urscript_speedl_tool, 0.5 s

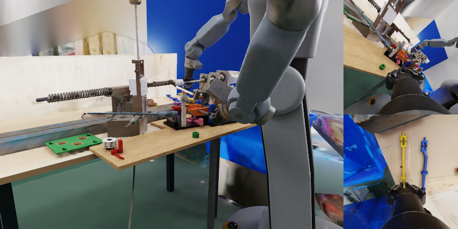R 82 291 1617, -15 96 25, -91 -3 -41, 9. L 144 227 887, -12 35 93, 62 -71 34, 15. Camera 307, 0 25 97, 100 0 0

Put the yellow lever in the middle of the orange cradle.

speedl(in_tool([-0.044, 0.042, -0.159, -0.06, -0.19, -0.09]), a=5) # right
rq_move(255) # right
speedl(in_tool([0.000, 0.000, 0.000, 0.00, 0.00, 0.00]), a=5) # left
rq_move(255) # left
